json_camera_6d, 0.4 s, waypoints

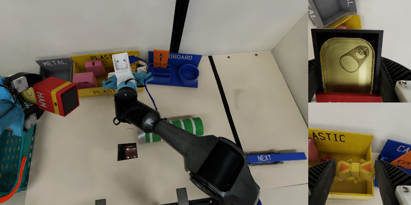R -93 -123 670, -9 -54 84, 99 -17 0, 55. L -328 -31 520, 18 -51 84, 13 -84 -53, 66. Camera 706, 2 -42 -91
{"right": {"position": [-0.093, -0.123, 0.670], "rotation": [-0.139, -0.824, -0.550, 0.986, -0.166, -0.001], "gripper": 0.055}, "left": {"position": [-0.328, -0.031, 0.520], "rotation": [-0.975, -0.203, 0.088, 0.126, -0.837, -0.532], "gripper": 0.066}}

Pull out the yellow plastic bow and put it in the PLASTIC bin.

{"right": {"position": [-0.089, -0.104, 0.726], "rotation": [-0.117, -0.829, -0.547, 0.989, -0.148, 0.014], "gripper": 0.015}, "left": {"position": [-0.328, -0.031, 0.520], "rotation": [-0.975, -0.205, 0.089, 0.128, -0.839, -0.529], "gripper": 0.026}}
